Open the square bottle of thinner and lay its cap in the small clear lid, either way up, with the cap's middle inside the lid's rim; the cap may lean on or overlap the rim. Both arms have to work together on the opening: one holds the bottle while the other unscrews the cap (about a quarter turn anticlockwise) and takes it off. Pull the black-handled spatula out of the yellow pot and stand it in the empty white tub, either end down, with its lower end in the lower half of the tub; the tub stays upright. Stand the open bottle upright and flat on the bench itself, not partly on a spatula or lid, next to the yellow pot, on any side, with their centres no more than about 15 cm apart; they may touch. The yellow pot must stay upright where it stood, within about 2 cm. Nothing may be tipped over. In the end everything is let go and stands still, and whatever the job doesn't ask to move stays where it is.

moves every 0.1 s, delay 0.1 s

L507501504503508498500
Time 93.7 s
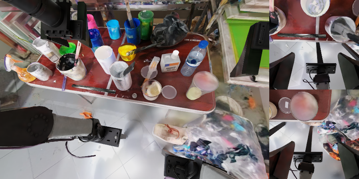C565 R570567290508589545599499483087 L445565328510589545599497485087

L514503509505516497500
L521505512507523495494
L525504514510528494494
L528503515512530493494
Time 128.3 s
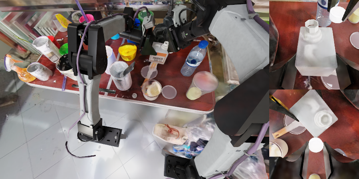C565 R533602347459575551582506557028 L521606361594528482483494402069

R508493475511522498490 L475504520501486506490
R505493477512521497490 L475509521501485507490
R504496475511521497490 L474510521501485507490
R503493484511517498490 L479509518501487507490
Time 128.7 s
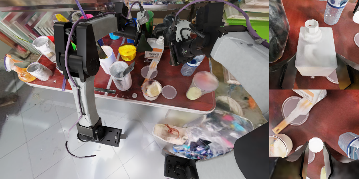C565 R534608333471576558592504540028 L513605366595532494496492400069

R505495483511517498490 L481506516503488506490
R505497480511517498490 L481505515504489506490
R505501471510518498490 L480506513503488505490
R504496479510515498490 L482506513504490505490
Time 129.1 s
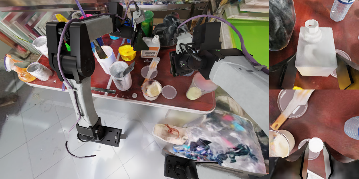C565 R535613324478576562595503530028 L509604368594534501503492400069

R502499483511513499490 L484509517504491505490
R500505483511511499490 L486511521504492505490
R498511480510510499490 L487512523503493504490
R499513488508508498490 L489514526503494504490
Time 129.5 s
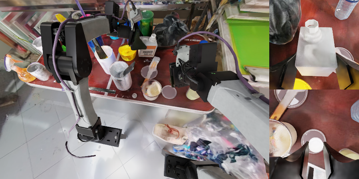C565 R534620313483575564597503523028 L506604370594535506509493401069

R502511499508507498490 L491516528503495504490
R504510505507506498490 L493520528502496504490
R503511505506505498490 L494529524499496504490
R503511504505504498490 L494534519497496505490
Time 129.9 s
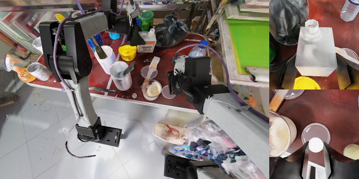C565 R534625312485574565598502521028 L505602375594534508510498401069

R502507503504504498490 L494534519497496505490
R502502503504504498490 L494530520498497505490
R502498504505504498490 L493528521499497504490
R502499503504504498490 L492529519498496505490
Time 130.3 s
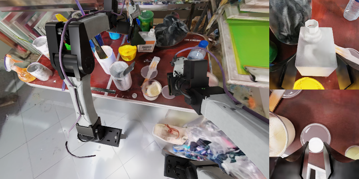C565 R534626312485574565598502521028 L506603378594534509510498401069

R502499503504504498490 L492531518498496505490
R502499502504504498490 L493531518498497505490
R502499501503503499490 L494531517498497505490
R502498501503502499490 L493530514498497505490
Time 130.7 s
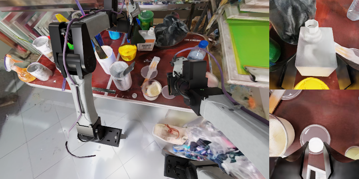C565 R534627312487573567598501519028 L506604381594534509510498401069

R502496502 L493530511498497505490
R501496502 L493529510498497504490
R500496501 L493528510499497504490
R499496500 L494529510499497504490
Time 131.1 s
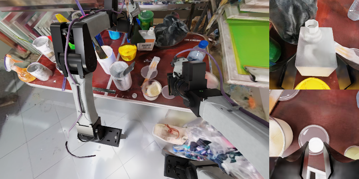C565 R535627313488572568598500517028 L505604381594534509511497401069

R499497499 L494529510499497504490
R499497499 L494526510499497504490
L496518508501498504490
L498507506503499502490
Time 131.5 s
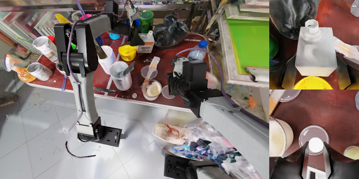C565 R535626313488572569598499517028 L504612383592537510513493401069

L500498504503500501490
L501495503
L501495502
L501496501
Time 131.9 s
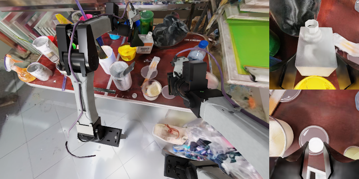C565 R535626313488572569598499517028 L504611384592538511513496401069

hold
L501500498
L501500498
L501500498
L501500498
L501500498
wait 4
R500506501 L501505500500500499490
R500511503501500500490 L503509501501499499490
R500518502 L504514501
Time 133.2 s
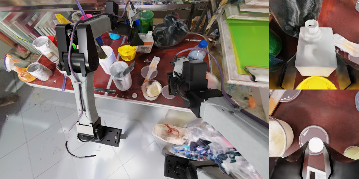C565 R535627313488572569598499517028 L504611385592537512513498401069

R500523503 L504519500
R500523504 L502521499
R500520505500500500490 L503521498
R500514506 L503521497
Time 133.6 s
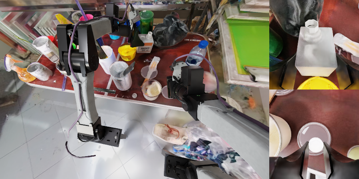C565 R535632311488573568598500517028 L504613385592537513514499401069

R500512506 L502522496
R500510505 L500520496498499501490
R500509504 L499518497498499502490
R500507505 L497517497498499503490
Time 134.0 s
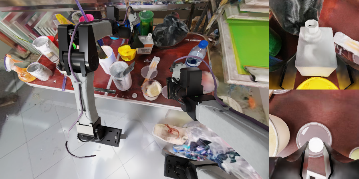C565 R535633312488572568598499517028 L504616385592537513514499401069

R500507505 L495518497497499504490
R500507504500500500516 L494518496497499504490
R500506503500500500516 L493517496497499504490
R500502502500500500514 L495514496497499503490
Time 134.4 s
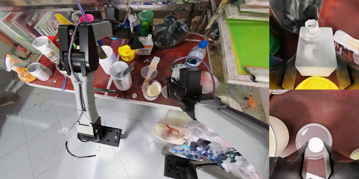C565 R535635312488572568598499517041 L503617384591538513514499401069

L497512497498500502490
R500494500 L498511497
R500487500 L498511497
R500481500 L499510497498500502516
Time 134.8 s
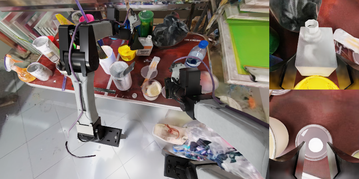C565 R535635313488572568598499517042 L503618384591539512514498401069

R500474500 L499509498498500502516
R501460499 L499508498498499502515
R501451495 L498508498497499501500
R502443486 L498498497497499501500
